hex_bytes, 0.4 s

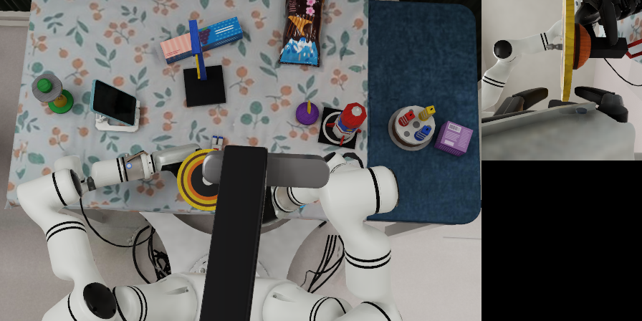R -32 1278 166, -100 0 4, 0 100 1, 31, tips -4 75 130, -2 128 136, -12 91 82, -30 90 78, -49 95 76. L -73 1338 210, 68 0 -74, 74 0 68, 19, tips 15 76 132, 18 119 138, 22 87 83, 39 88 76, 57 95 71. Camera 1449, 0 98 20, 100 0 0

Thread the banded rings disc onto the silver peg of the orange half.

7B26FB5288596BD66DA5B800800800800800800800800800800800800800800800800800800800800800FFF800800800800800800800800800800800800800800800
